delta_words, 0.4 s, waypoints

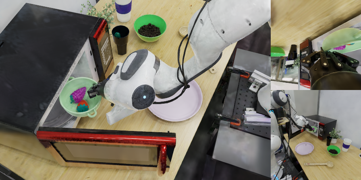R -145 837 548, -49 68 54, -82 -14 -56, 8. Camera 972, 0 84 54, 100 0 0

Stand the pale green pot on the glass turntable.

R left 67 down 10 away 6 cw 2 tipright 1 close 8
